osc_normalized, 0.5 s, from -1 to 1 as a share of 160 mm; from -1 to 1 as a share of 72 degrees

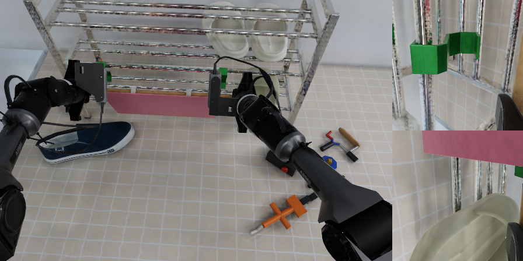R 538 -56 180, 78 11 -62, 62 1 78, 9. L 531 341 183, 71 2 -70, -70 -1 -71, 10. Camera 10 11 764, 58 5 -81, 8 -100 0

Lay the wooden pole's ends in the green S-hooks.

[0.021, 0.006, -0.019, 0.001, 0.001, 0.000, 1.00, 0.024, 0.004, -0.022, -0.003, 0.000, -0.004, 1.00]
